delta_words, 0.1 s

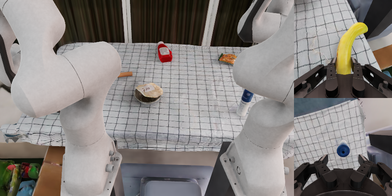R 446 667 815, 0 100 1, -31 1 -95, 80. L -405 859 822, 48 86 -17, -34 1 -94, 34. Camera 903, 0 70 71, 100 0 0

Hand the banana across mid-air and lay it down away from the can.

R down 3 tipaway 0 open 1 L left 7 down 14 near 3 tipnear 1 cw 1 tipleft 1 close 34
